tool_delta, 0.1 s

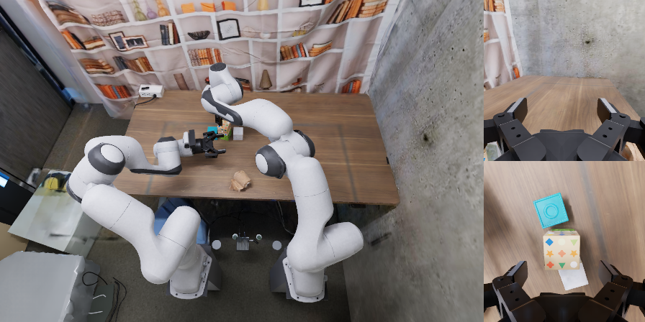R -100 1036 866, 0 100 0, 32 0 95, 85. L -94 1038 710, 99 -1 14, 14 0 -99, 85. Camera 1197, 0 86 50, 100 0 0

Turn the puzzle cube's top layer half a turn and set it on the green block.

R478488453501500500501 L500500500500500500500
